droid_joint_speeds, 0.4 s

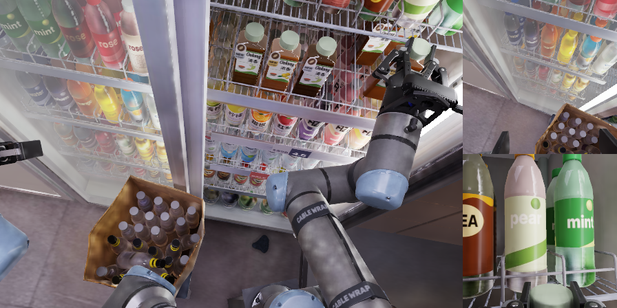R joints -92 -77 -134 41 59 -4, 440 -500 237, 83 -54 14, -54 -84 -2, 41. L joints -44 -54 -110 -85 69 41, 379 278 139, 49 -1 -87, 1 -100 1, 88. Camera 85 -12 695, 38 -16 -91, -19 -98 9

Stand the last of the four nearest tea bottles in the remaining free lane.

[0.25, 0.01, -0.01, 0.03, -0.24, -0.06, 0.99, 0.00, 0.00, 0.00, 0.00, 0.00, 0.00, 0.00]
